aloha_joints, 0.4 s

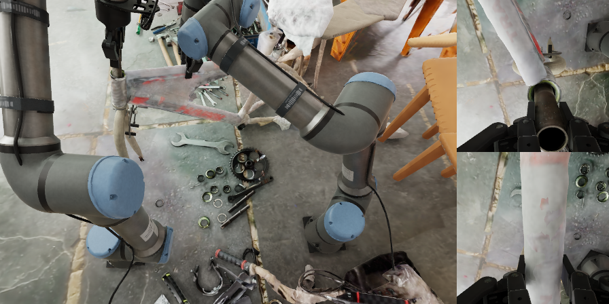R joints -38 -112 -51 -100 105 119, 460 99 457, -11 27 -96, -92 -39 0, 35. L joints -98 -96 -46 -138 106 83, 391 269 577, -12 30 -95, -99 5 14, 26. Camera -176 7 1078, 47 -3 -88, -7 -100 0
[-1.715, -1.671, -0.799, -2.411, 1.851, 1.456, 0.30, -0.666, -1.949, -0.883, -1.738, 1.829, 2.079, 0.40]

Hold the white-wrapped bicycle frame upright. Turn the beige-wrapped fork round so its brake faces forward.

[-1.716, -1.668, -0.803, -2.411, 1.850, 2.303, 0.00, -0.667, -1.947, -0.881, -1.737, 1.831, 2.080, 0.00]
